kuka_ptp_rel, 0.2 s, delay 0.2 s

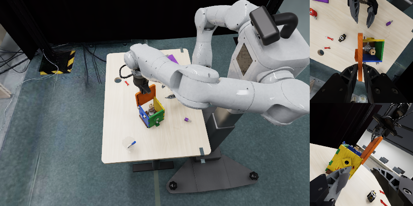R joints -65 -34 -16 -96 1 -20 -72, 320 -151 118, 91 42 -1, 35 -74 57, 59. L joints -14 -98 35 -60 -29 -4 -67, 450 -90 228, 0 0 -100, -47 88 0, 10. Camera 428 470 1071, -4 -50 -86, -100 9 0

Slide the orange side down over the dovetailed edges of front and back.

R: GRIP(59.7)
L: PTP_REL {A1 0.45, A2 -0.11, A3 0.23, A4 0.14, A5 0.18, A6 0.03, A7 0.36}
L: GRIP(0.0)
